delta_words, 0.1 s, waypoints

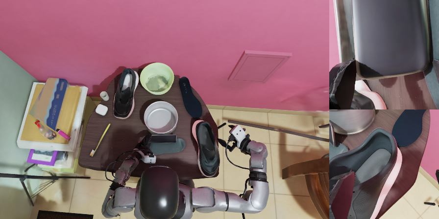R 272 963 219, -58 60 55, 70 1 72, 79. L -80 1087 210, 52 39 76, -10 91 -40, 75. Camera 1140, 0 94 33, 100 0 0

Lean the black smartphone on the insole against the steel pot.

R right 0 tipaway 0 close 1 L left 1 down 8 tipaway 0 close 18
